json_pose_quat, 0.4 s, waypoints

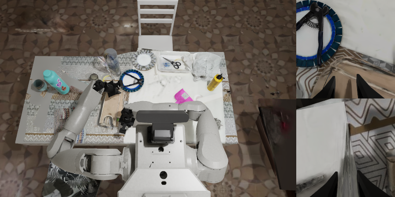R 264 194 36, -30 8 -95, 26 97 0, 26. L 502 257 122, 17 -52 -84, -96 -28 -2, 29. Camera -15 51 1409, 34 0 -94, 1 -100 1
{"right": {"position": [0.264, 0.194, 0.036], "rotation": [0.158, -0.130, -0.978, -0.022], "gripper": 0.026}, "left": {"position": [0.502, 0.257, 0.122], "rotation": [0.162, 0.766, -0.576, 0.236], "gripper": 0.029}}

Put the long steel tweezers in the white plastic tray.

{"right": {"position": [0.261, 0.194, 0.011], "rotation": [0.161, -0.129, -0.978, -0.019]}, "left": {"position": [0.503, 0.257, 0.122], "gripper": 0.031}}
